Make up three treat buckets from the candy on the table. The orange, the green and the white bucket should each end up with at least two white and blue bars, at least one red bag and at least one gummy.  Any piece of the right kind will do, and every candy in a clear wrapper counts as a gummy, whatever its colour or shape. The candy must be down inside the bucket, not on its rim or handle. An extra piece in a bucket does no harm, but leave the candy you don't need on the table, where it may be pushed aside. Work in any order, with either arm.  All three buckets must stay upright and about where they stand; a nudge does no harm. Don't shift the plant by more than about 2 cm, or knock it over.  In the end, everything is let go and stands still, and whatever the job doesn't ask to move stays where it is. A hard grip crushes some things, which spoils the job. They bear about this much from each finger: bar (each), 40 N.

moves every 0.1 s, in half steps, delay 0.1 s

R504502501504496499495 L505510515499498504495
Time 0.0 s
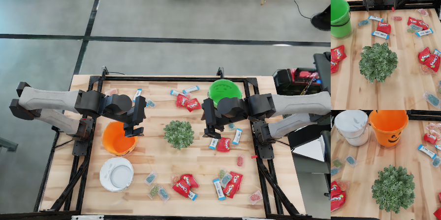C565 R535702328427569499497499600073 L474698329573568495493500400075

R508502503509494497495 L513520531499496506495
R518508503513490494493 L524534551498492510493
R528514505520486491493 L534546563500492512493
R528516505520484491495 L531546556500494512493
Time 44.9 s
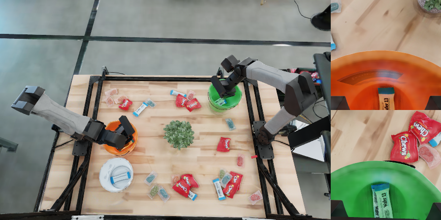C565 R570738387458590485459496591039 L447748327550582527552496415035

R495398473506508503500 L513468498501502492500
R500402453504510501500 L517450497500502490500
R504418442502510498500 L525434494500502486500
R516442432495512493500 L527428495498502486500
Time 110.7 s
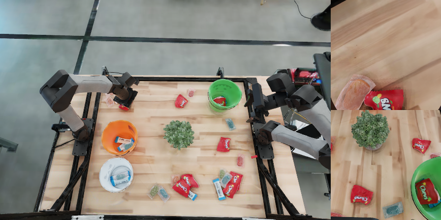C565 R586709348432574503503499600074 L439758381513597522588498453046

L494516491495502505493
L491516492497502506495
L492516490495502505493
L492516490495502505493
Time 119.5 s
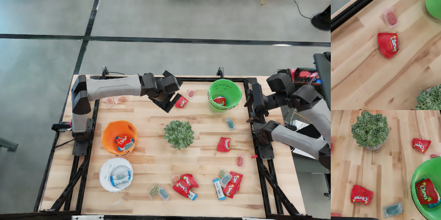C565 R586709348432574503503499600074 L496724367530591529575496434074

L553538544
L559538547498498500500
L566542550498496500500
L548544541
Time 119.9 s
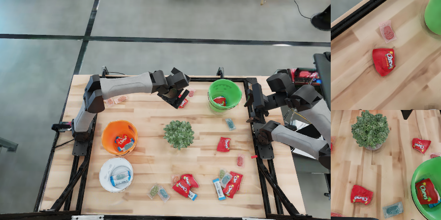C565 R586709348432574503503499600074 L505728373531590530577495436074

L535550534497498506500
L525548529497498508500
L526546527497498506500
L518544525497498506500
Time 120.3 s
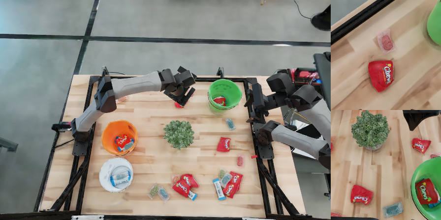C565 R586709348432574503503499600074 L512734379529591530578496437074

L513540520497500506500
L505538515497500508500
L502536513497500508500
L498538510497500508500
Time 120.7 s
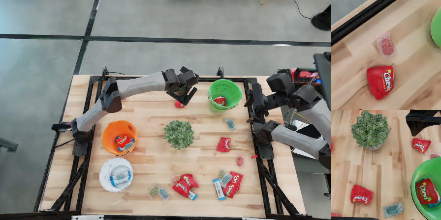C565 R586709348432574503503499600074 L514736380528591530578496438074

L496540511497500508500
L496540511497500508500
L496540511497500508500
L498534510497500506500
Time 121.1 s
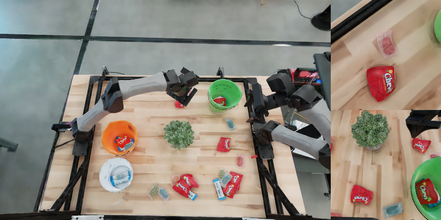C565 R586709348432574503503499600074 L513739381526592529578498438074

L499528508
L499522508
L499522508
L499522508
L499522508
L499520508
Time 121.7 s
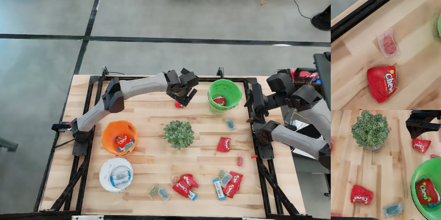C565 R586709348432574503503499600074 L513741381525593529578499438074

L501514504
L504504501
L506496499
L504494499
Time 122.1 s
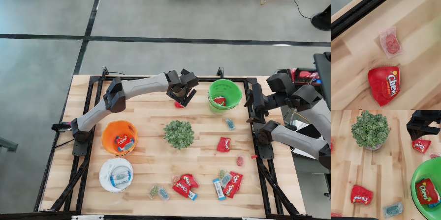C565 R586709348432574503503499600074 L513743382524593528578499438074

hold
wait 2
L497510504500494502500
L494518511499486504500
L497544516499484504500
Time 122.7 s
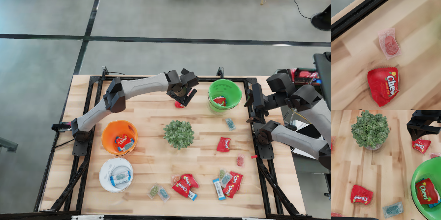C565 R586709348432574503503499600074 L514743382524593528579498438074

L497566520499482506500
L496574522501486504500
L495572517501488506500
L488560512501492508500
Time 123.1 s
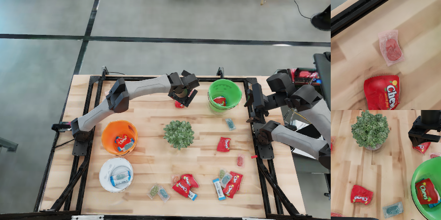C565 R586709348432574503503499600074 L516752385524593529581497442074

L484554509499492508500
L486546510501494506500
L482544509501494506500
L481540505499494508500
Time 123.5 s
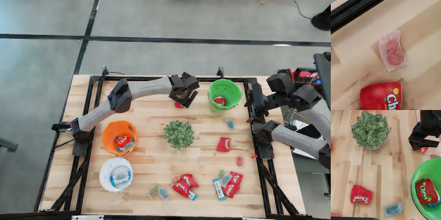C565 R586709348432574503503499600074 L517756385524592530582497443074

L477534502498494510500
L477528502498494510495
L479524502499494508495
L479524502499494508493
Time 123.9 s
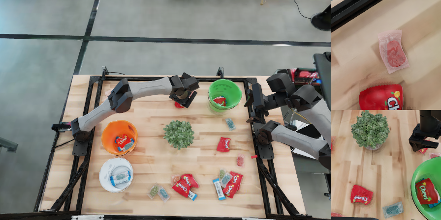C565 R586709348432574503503499600074 L516757386524592530582497443066

L480524500499496508493
L480524500499496508495
L484522497497496506493
L485524495497498506493
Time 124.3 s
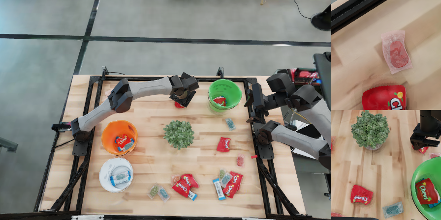C565 R586709348432574503503499600074 L516757387522592531583499444056

L487522496497498506493
L485522493495498507493
L485522493495498507495
L487522494495498505493
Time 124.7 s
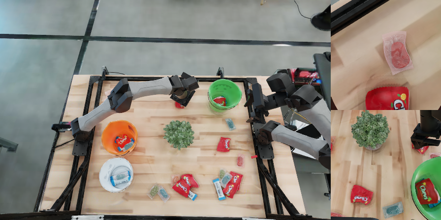C565 R586709348432574503503499600074 L516757387522592531583499444050

L487522494495498505495
L487522494495498505495
L491508494497498504506
L494492497498498500500
L500464498501498494500
L504438501502498488500
L508410501505498483500
